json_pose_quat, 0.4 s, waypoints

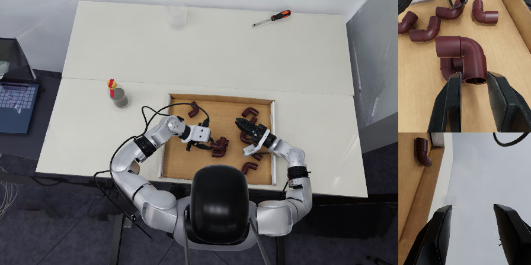R 318 -79 117, 52 85 -2, -10 8 99, 38. L 242 14 81, -16 -77 -61, -97 24 -5, 22. Camera -24 53 1003, 32 0 -95, 5 -100 2
{"right": {"position": [0.318, -0.079, 0.117], "rotation": [0.232, 0.148, 0.698, 0.661], "gripper": 0.038}, "left": {"position": [0.242, 0.014, 0.081], "rotation": [0.334, 0.544, -0.714, 0.288], "gripper": 0.022}}

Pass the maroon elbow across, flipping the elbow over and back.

{"right": {"position": [0.311, -0.060, 0.118], "rotation": [0.201, 0.129, 0.701, 0.672]}, "left": {"position": [0.297, 0.018, 0.117], "rotation": [0.284, 0.626, -0.635, 0.352], "gripper": 0.009}}
